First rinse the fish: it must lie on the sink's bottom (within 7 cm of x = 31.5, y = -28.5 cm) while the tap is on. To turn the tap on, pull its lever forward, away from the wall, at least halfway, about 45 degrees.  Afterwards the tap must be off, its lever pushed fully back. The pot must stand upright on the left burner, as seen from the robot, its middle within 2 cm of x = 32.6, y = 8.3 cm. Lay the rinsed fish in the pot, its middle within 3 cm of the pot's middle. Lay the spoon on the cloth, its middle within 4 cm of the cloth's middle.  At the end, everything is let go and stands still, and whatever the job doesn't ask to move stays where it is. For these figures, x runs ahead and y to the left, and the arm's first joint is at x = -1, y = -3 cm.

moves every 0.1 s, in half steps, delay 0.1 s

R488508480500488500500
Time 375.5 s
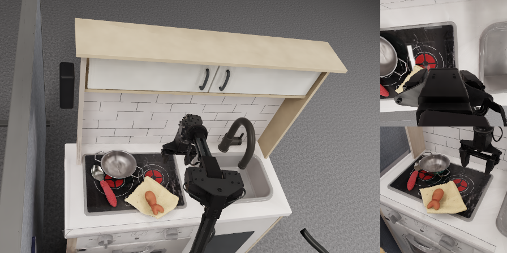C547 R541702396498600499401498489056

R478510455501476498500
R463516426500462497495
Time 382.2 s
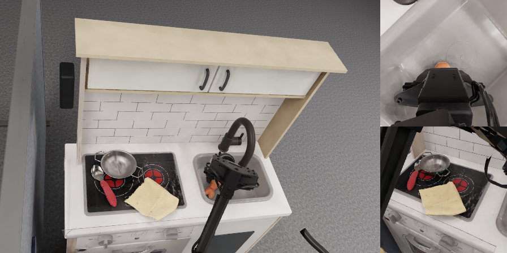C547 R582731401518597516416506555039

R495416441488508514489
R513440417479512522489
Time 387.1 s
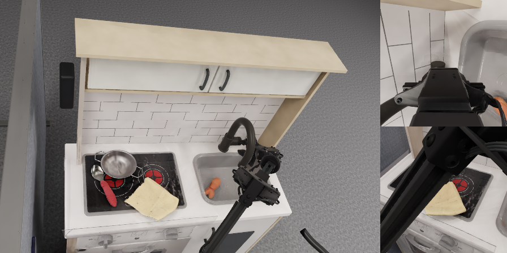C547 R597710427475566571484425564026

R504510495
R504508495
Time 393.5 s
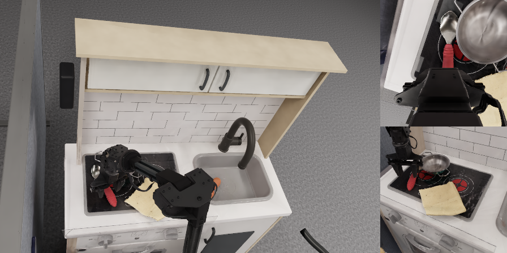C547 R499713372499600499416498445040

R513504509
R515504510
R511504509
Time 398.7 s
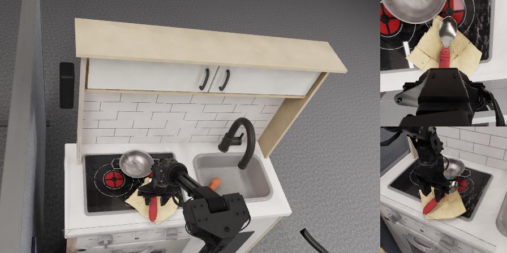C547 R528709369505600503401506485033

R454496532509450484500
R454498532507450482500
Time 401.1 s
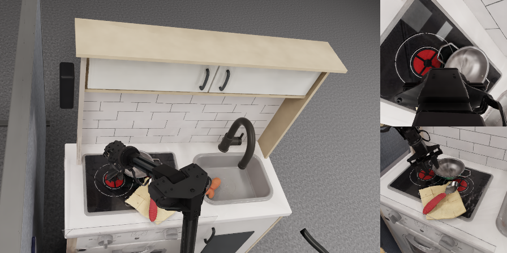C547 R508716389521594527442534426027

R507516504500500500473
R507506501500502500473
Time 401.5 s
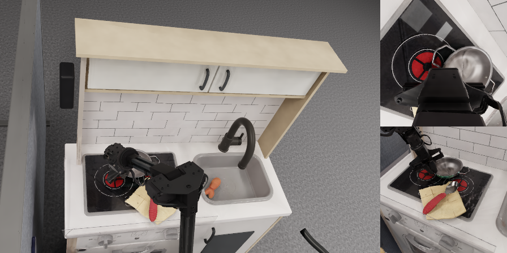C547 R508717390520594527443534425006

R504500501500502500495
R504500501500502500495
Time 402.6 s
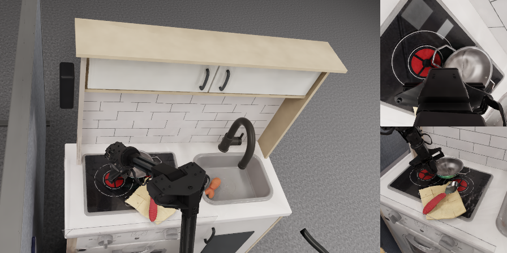C547 R510714389524594523438534429006

R418480457502530501495
R406494449502526501495
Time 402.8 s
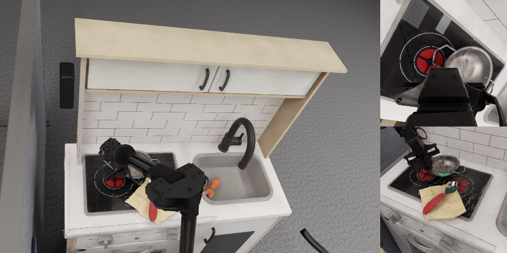C547 R503710385526594522429534439006

R436522464500514500495
R467548480
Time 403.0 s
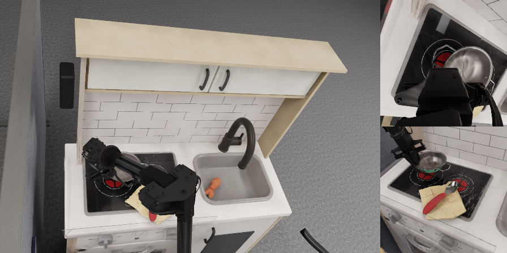C547 R495711381527594521425534443006

R488544490
R497532495
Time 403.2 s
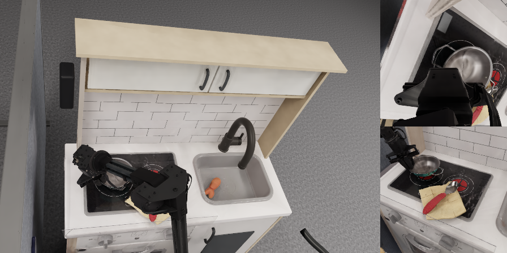C547 R493716380527594520425534443006

R497516497500500500519
R498506499500500500519
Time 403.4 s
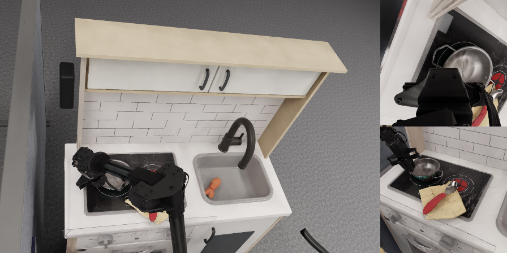C547 R493717380526594520425533443010

R500502500500500500513
hold
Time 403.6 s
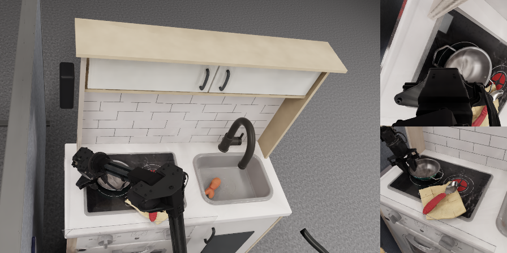C547 R493717380526594520425533443023

hold
hold
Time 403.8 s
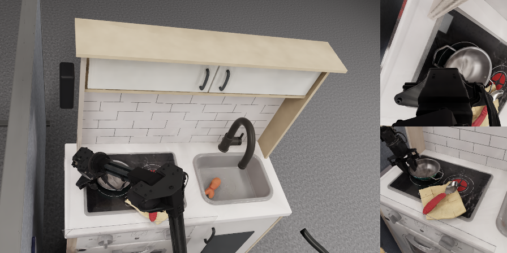C547 R493717380526594520425533443023

hold
R492478494
R485454490
R515448497502512504500
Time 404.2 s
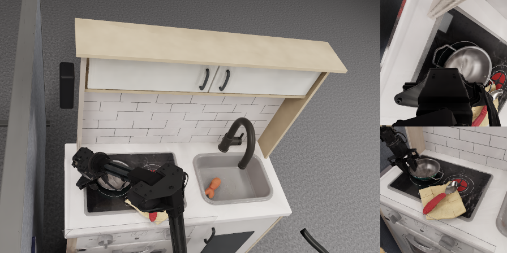C547 R494716379530594518425535444023

R541448504507522511500
R585466517508536512505
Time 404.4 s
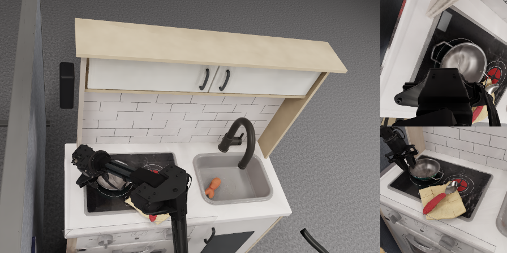C547 R495710379526594521422533447023

R619486527508546512505
R632496530508550512507
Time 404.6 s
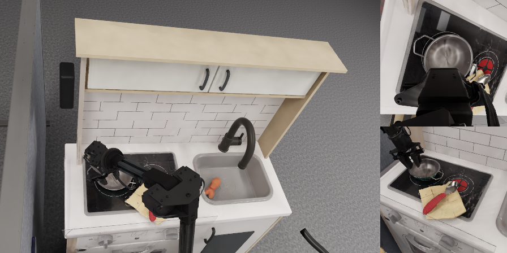C547 R506710382526595518414531460028

R632498530507550514505
R629498531508548515507
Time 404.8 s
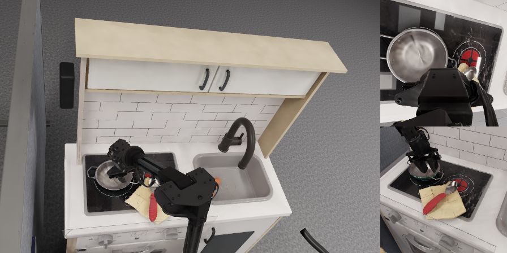C547 R518710385525595517407528475032

R633502529508550512505
R633504529508550512507
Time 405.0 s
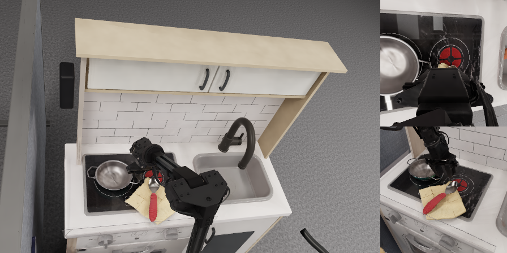C547 R530710388523596516403525492037

R633506526508548512505
R633510526508550512506
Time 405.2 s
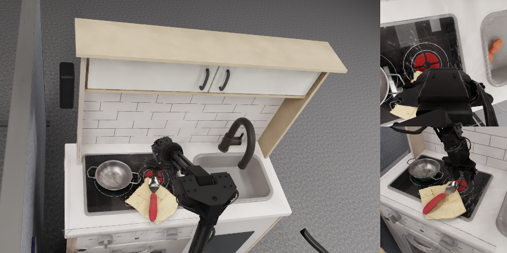C547 R542710392521596516402520509041

R632512523508548512500
R634514522505548512500
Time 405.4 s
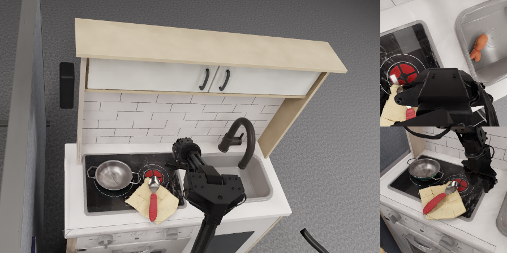C547 R554712393519597516404515525044

R633514526507548511500
R610534522505538510500
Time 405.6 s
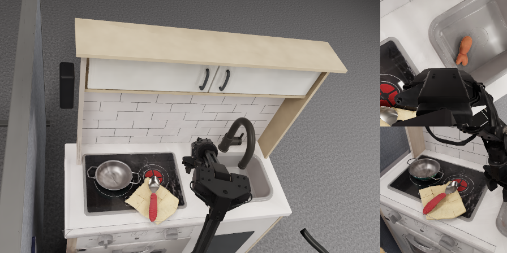C547 R567713397518597515409510541045

R585554517504526508500
R552566510500514506500
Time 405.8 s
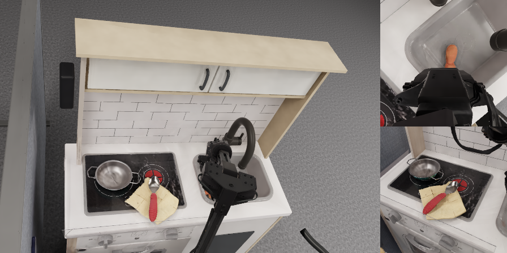C547 R575718399517597516413507549045

R526570506
R512552505
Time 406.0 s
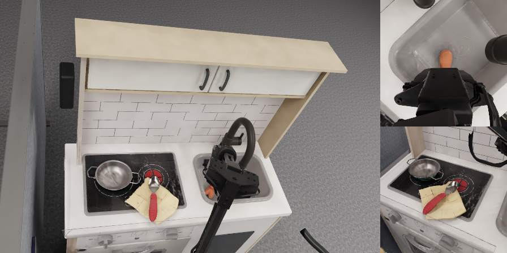C547 R578724400516597515414506551045

R507536504
R505514504
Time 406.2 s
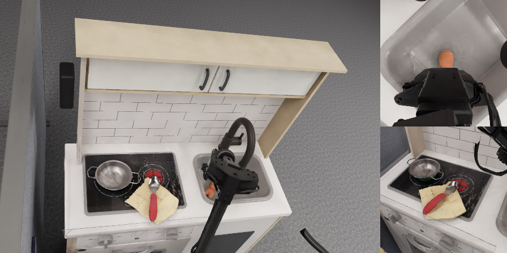C547 R578728400516598515414506551045

R503504500
hold
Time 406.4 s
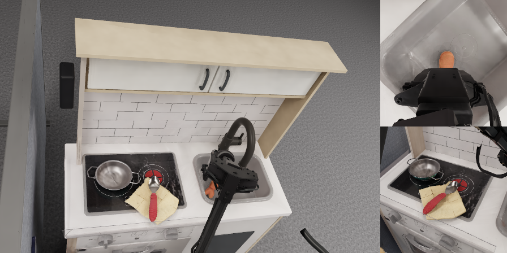C547 R578729400516598514414506551045

hold
R503498503
R504500501
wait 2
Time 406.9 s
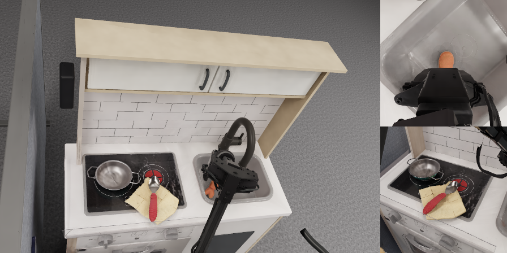C547 R579729400516598515414506551045

hold
hold
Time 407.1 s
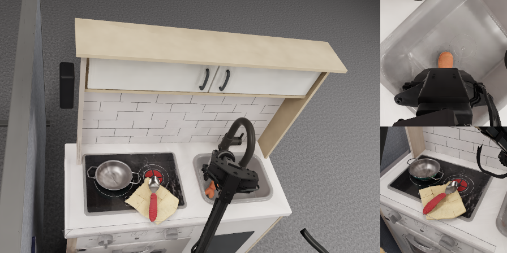C547 R579729400516598515414506551045

R505522504
R506544508
R505548504
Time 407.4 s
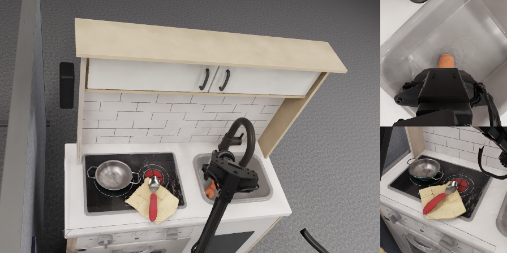C547 R579732402516597516414506551045

R506542500
R504522501498500499460
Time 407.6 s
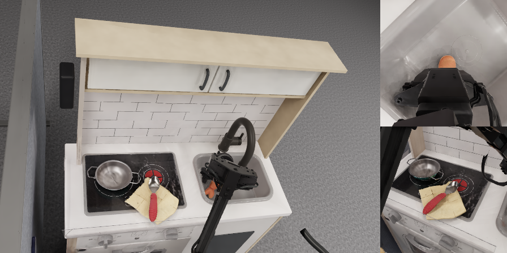C547 R580736402515598515414506551045

R501508498498500499460
R501502498498500499470
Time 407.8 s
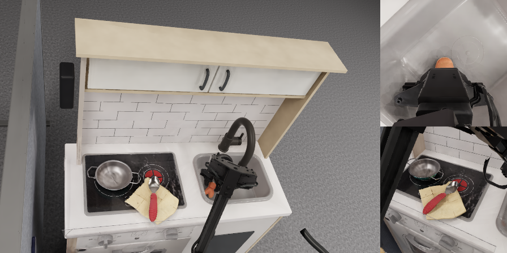C547 R580737402516598515414506550017

R498500499500500500484
R498502499500500500484
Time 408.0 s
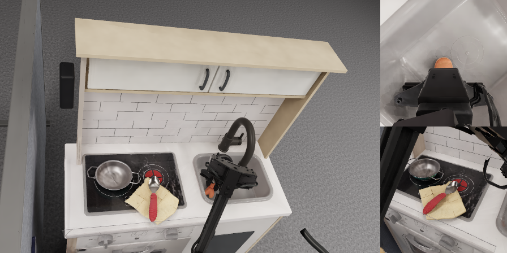C547 R580737402516598515414507550017

R500502500500500500484
hold
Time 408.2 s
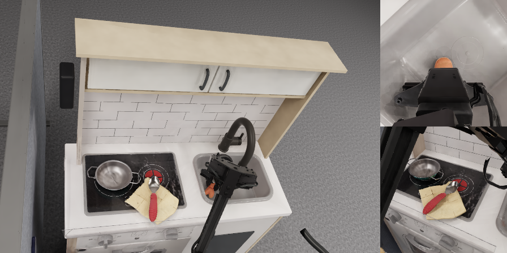C547 R580737402516598515414507550017

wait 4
R494476495
R492454491
R488422490
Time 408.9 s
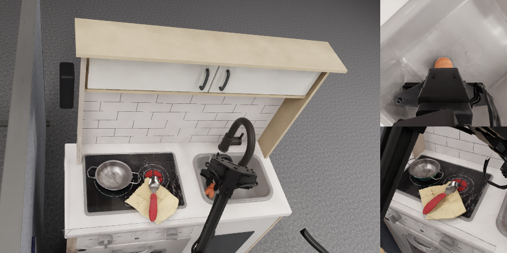C547 R580735402516598515414507550017

R482392490
R469386490
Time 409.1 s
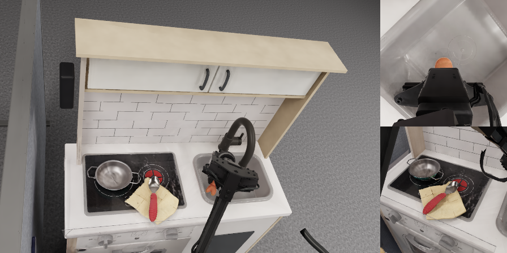C547 R580726400517598514415507552017

R458390485
R415424486
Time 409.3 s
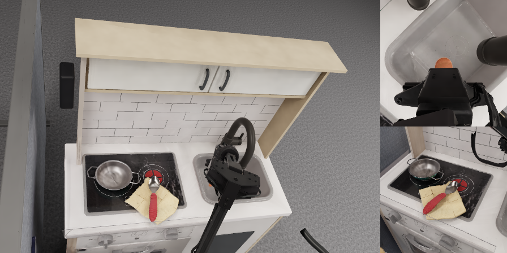C547 R577715398517598514415507552017

R383454487506496502490
R364476484502492504490
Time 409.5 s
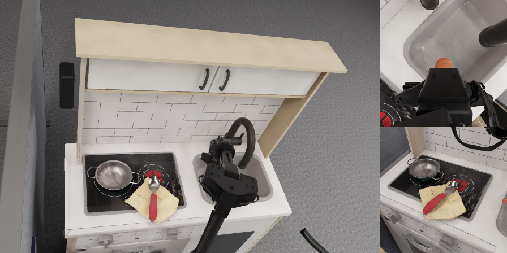C547 R566711397516598516416505554017

R364482484502492501490
R364482484503490500490
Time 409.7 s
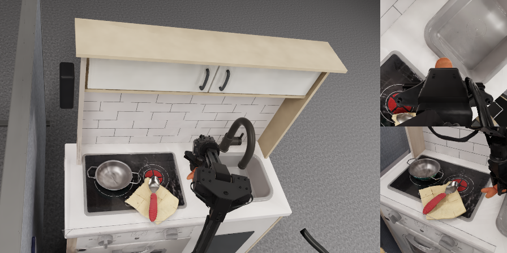C547 R553710395514598516416503555017

R362484480502490501490
R363482478502490501490
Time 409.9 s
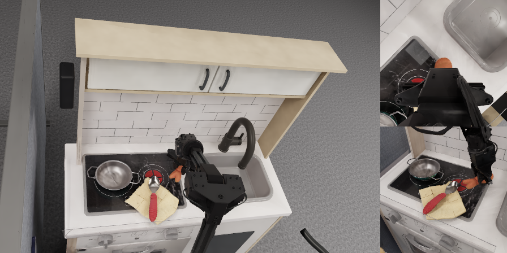C547 R540709394513598517416502555017

R363484478502490501490
R363484478502490501490
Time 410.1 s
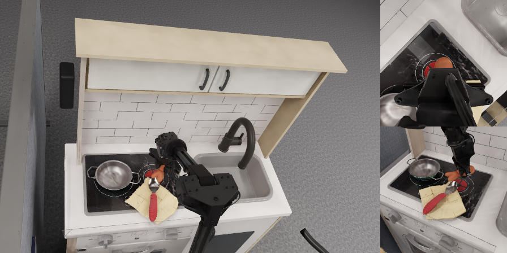C547 R528708390513598515416503554017

R363486478502490501490
R381504486503492503490
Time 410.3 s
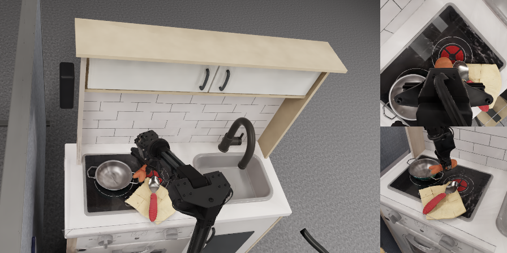C547 R515705389511598518416500554017

R400528488502492501490
R446552496498492499490
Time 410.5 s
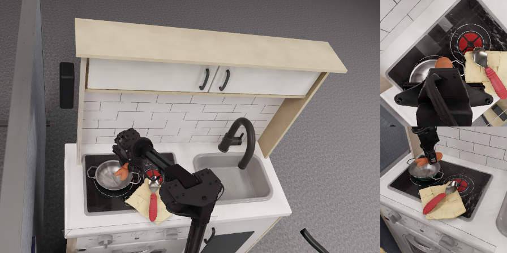C547 R505708388510598518416499554017

R486562504498494499490
R502552507
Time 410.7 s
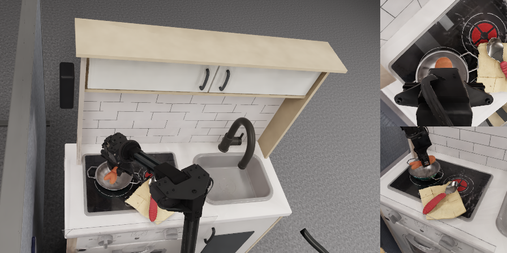C547 R501713389509598519413498550017

R507538504
R506518502498500499517
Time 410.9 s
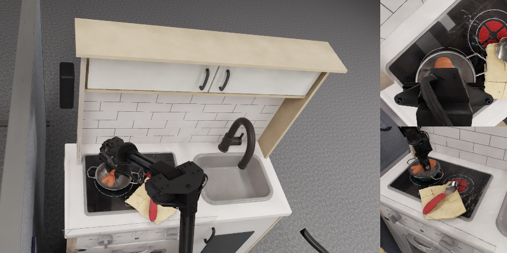C547 R501717389509598519413498550017

R503506500498500499517
R503500500500500500512
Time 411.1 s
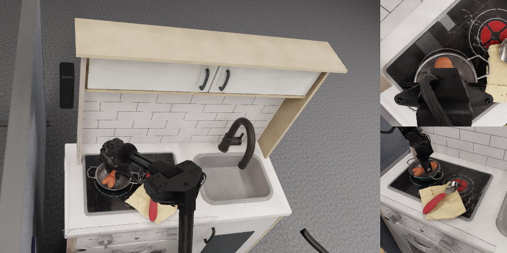C547 R502718390509598519413499550031

hold
hold
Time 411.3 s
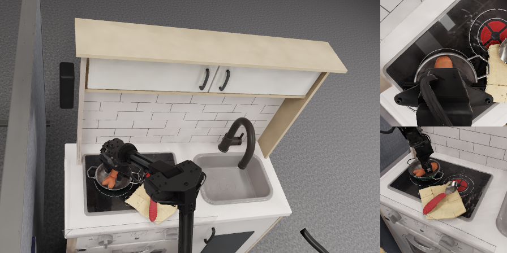C547 R502718390509598519413499550032

hold
R498480496
R496460492
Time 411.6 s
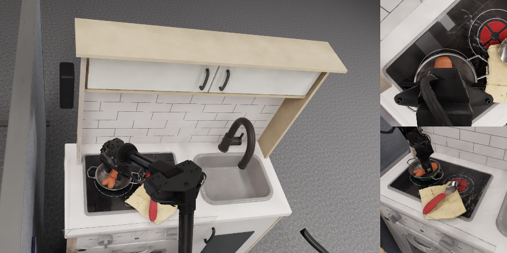C547 R502718390510598518413499550032

R496448483
R491432479
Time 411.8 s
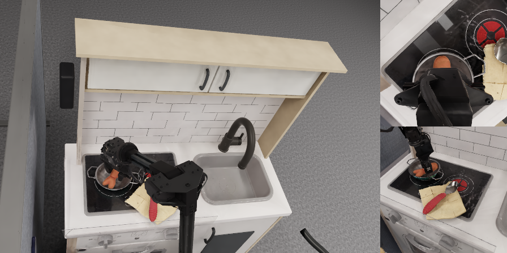C547 R503714388511598517414501551032

R492438472502500501513
R494450464502498501513
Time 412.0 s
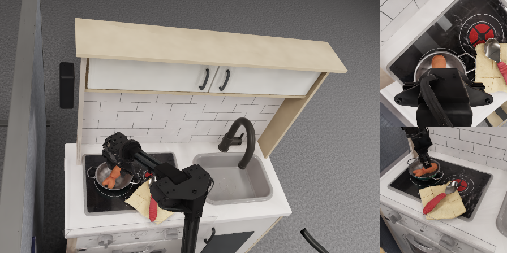C547 R503707387511598518414500552038

R496466465502498501511
R496474473502498501505
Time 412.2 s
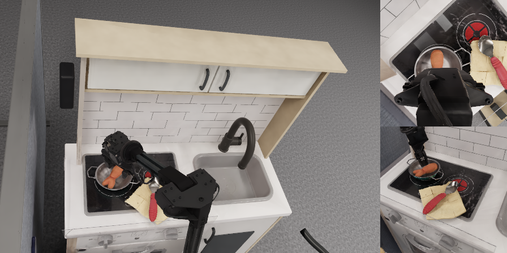C547 R503704383511598519414500551047

R497486485
R495492490
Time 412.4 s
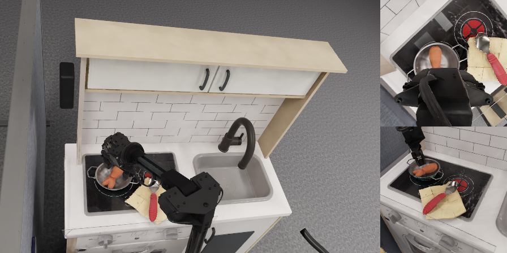C547 R503703382511598519414499551049

R497496495
R497496495
